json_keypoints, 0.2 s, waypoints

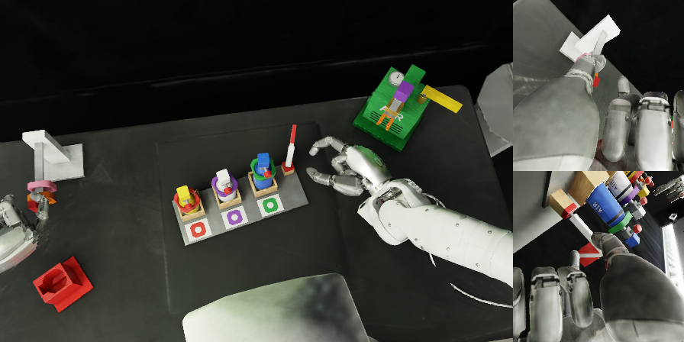R 491 -157 87, 32 84 -43, -93 37 3, 30, tips -52 -75 199, -49 -112 198, -27 -76 100, -7 -79 93, 14 -82 84. L 481 406 200, 96 -5 -26, -4 -100 4, 32, tips -47 75 196, -45 115 196, -26 77 98, -6 78 94, 16 80 88. Camera 170 25 1028, 32 -6 -94, -18 -98 0
{"right": {"points": [452.1, -257.9, 138.2, 513.7, -165.7, 85.9, 467.6, -147.5, 87.3], "thumb": [-52.1, -75.4, 199.1], "index": [-48.9, -112.1, 198.3], "middle": [-27.4, -76.0, 99.8], "ring": [-7.0, -78.7, 92.6], "little": [13.8, -82.0, 84.5]}, "left": {"points": [365.5, 412.8, 231.9, 479.9, 380.7, 201.2, 482.2, 432.2, 199.0], "thumb": [-47.3, 74.6, 195.7], "index": [-45.3, 114.6, 195.8], "middle": [-25.8, 77.2, 98.4], "ring": [-5.5, 78.3, 94.0], "little": [15.9, 80.5, 88.1]}}

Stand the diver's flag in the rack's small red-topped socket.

{"done": true}
